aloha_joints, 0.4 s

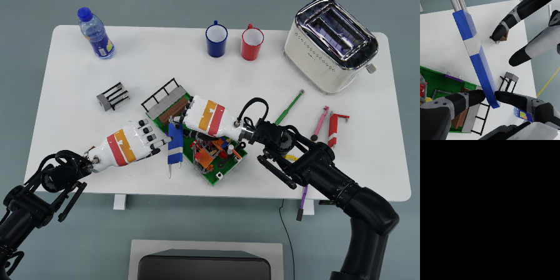R joints 79 -17 -6 64 -78 -25 30, 441 76 246, 0 71 -71, 26 68 68, 10, tips -8 116 202, -9 150 204, -16 119 145, -37 123 145, -55 128 144. L joints -34 47 -42 -90 120 33 -31, 399 119 255, 36 -62 -70, 25 -66 71, 62, tips -16 104 186, -13 192 188, 1 134 131, 21 141 129, 39 150 128. Camera 182 -12 1023, 29 1 -96, 4 -100 0
[-0.596, 0.829, -0.738, -1.575, 2.088, 0.571, -0.541, 0.65, -0.016, 0.104, 0.186, -0.013, 0.192, 0.188, 0.001, 0.134, 0.131, 0.021, 0.141, 0.129, 0.039, 0.150, 0.128, 1.385, -0.301, -0.096, 1.120, -1.367, -0.431, 0.516, 0.09, -0.008, 0.116, 0.202, -0.009, 0.150, 0.204, -0.016, 0.119, 0.145, -0.037, 0.123, 0.145, -0.055, 0.128, 0.144]

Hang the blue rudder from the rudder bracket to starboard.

[-0.574, 0.819, -0.775, -1.576, 2.098, 0.556, -0.559, 0.71, -0.016, 0.105, 0.186, -0.013, 0.191, 0.188, 0.001, 0.134, 0.131, 0.021, 0.141, 0.129, 0.039, 0.150, 0.128, 1.385, -0.301, -0.096, 1.120, -1.367, -0.431, 0.516, 0.00, -0.008, 0.116, 0.202, -0.009, 0.150, 0.204, -0.016, 0.119, 0.145, -0.037, 0.123, 0.145, -0.055, 0.128, 0.144]
